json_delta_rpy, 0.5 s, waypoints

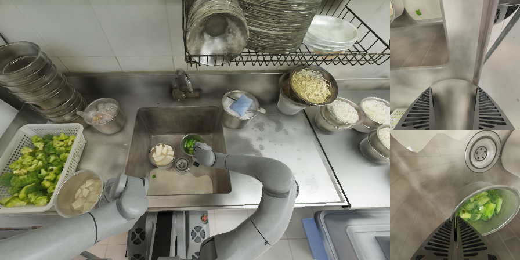R 560 -236 -199, 48 -8 -87, 39 91 13, 2. L 237 205 37, 6 61 -79, -100 9 -1, 98. Camera 133 -171 755, 51 -2 -86, -2 -100 1

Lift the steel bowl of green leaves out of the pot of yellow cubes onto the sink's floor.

{"right": {"position": {"x": -46.4, "y": -23.7, "z": -47.9}, "rotation": {"roll": 3.3, "pitch": -1.0, "yaw": -8.7}, "grip": 0.00}, "left": {"position": {"x": -0.6, "y": -0.6, "z": 0.2}, "rotation": {"roll": 0.3, "pitch": 0.0, "yaw": 0.4}, "grip": 0.80}}
